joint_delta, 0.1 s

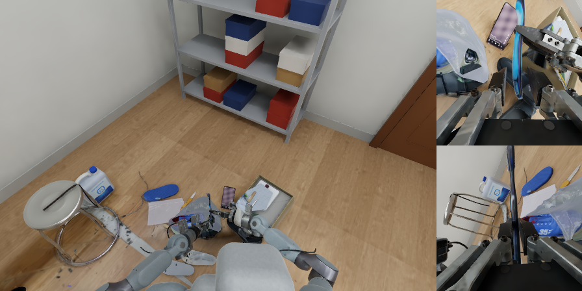R joints -31 65 -32 74 91 -21 -16, 514 136 271, 33 90 -29, 36 -40 -84, 10. L joints 62 -36 6 -111 -93 11 -20, 461 138 259, 66 -45 -60, -2 -81 58, 28. Camera -65 63 1548, 65 3 -76, 5 -100 0

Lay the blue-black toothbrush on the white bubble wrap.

R500500500500500500500490 L519526489478489490502501
